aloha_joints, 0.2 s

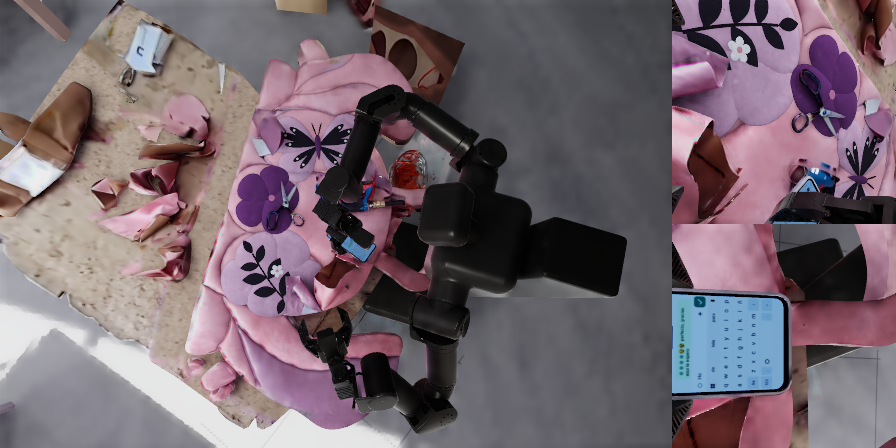R joints 83 -160 -84 -108 -20 13 81, 286 68 225, -29 8 -95, 31 95 -1, 77. L joints 25 44 59 -151 22 68 -80, 310 318 308, 47 -57 -67, -79 -62 -2, 103. Camera 275 256 1536, 6 -17 -98, -95 -31 0
[0.432, 0.771, 1.021, -2.631, 0.378, 1.195, -1.401, 1.00, 1.446, -2.788, -1.474, -1.888, -0.351, 0.228, 1.407, 0.75]

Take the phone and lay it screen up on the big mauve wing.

[0.389, 0.857, 0.937, -2.607, 0.413, 1.182, -1.376, 1.00, 1.429, -2.804, -1.530, -1.877, -0.432, 0.445, 1.347, 0.34]
